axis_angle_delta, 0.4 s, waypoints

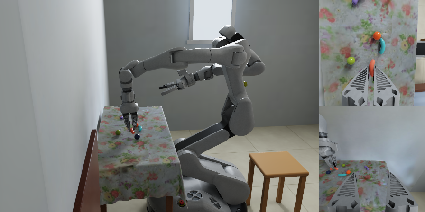R 358 -258 172, 93 0 -36, 1 -100 1, 119. L 570 80 49, -8 -4 -100, -100 0 8, 18. Camera 573 1787 811, -9 -93 -34, -100 10 0

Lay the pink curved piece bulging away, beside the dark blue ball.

left position: 0.0 -0.2 -0.4; rotation: -0.40 0.00 -0.92 0.5; gripper: 1.6
